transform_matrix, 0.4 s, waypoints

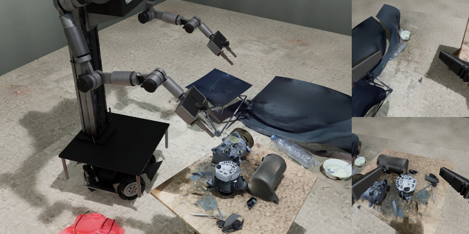R 663 -393 361, 75 0 -66, -1 -100 -1, 92. L 586 399 285, 73 2 -68, 1 -100 -3, 92. Base. Camera 914 -1648 1281, -26 78 -56, 95 31 0
right matrix: 0.658 -0.010 0.753 0.663 -0.017 -1.000 0.001 -0.393 0.753 -0.013 -0.658 0.361; gripper: 0.092
left matrix: 0.680 0.006 0.733 0.586 -0.015 -1.000 0.021 0.399 0.733 -0.025 -0.680 0.285; gripper: 0.092
base: 0.000 0.000 0.000

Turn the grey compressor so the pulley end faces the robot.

right matrix: 0.658 -0.010 0.753 0.663 -0.016 -1.000 0.002 -0.393 0.752 -0.013 -0.659 0.361
left matrix: 0.680 0.006 0.733 0.586 -0.014 -1.000 0.021 0.398 0.733 -0.025 -0.680 0.285
base: 0.020 -0.001 0.025
